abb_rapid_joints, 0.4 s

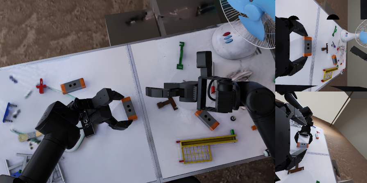R joints 1 -34 -7 -117 -104 61 -26, 449 -133 205, 51 68 -53, 18 -69 -70, 107. L joints -45 25 -65 -68 15 15 -50, 457 -44 22, 0 -70 -72, -100 -1 0, 96. Camera 150 21 1112, 32 -11 -94, -33 -94 0
T_ROB_R: MoveAbsJ [0.6,-33.7,-7.0,-116.7,-104.5,60.5,-25.8], vmax, fine, tool0;
T_ROB_R: g_MoveTo 107.4;
T_ROB_L: MoveAbsJ [-45.1,24.5,-65.2,-68.0,14.9,15.2,-50.2], vmax, fine, tool0;
T_ROB_L: g_MoveTo 95.8;

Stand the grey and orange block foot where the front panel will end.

T_ROB_R: g_MoveTo 107.1;
T_ROB_L: MoveAbsJ [-44.7,24.3,-65.6,-68.1,14.2,15.7,-49.0], vmax, fine, tool0;
T_ROB_L: g_MoveTo 54.5;
